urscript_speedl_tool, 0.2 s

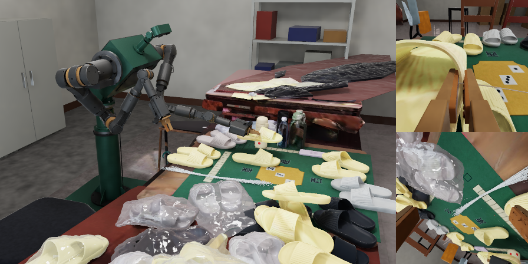R -137 577 1630, 43 86 -28, -28 42 86, 72. L 330 700 1898, 91 20 -36, -37 -1 -93, 3. Camera 853, 0 34 94, 100 0 0

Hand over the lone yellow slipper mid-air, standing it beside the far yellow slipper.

speedl(in_tool([0.000, 0.000, 0.000, 0.00, 0.00, 0.00]), a=5) # right
rq_move(0) # right
speedl(in_tool([0.026, -0.060, 0.019, 0.16, -0.02, -0.19]), a=5) # left
rq_move(255) # left
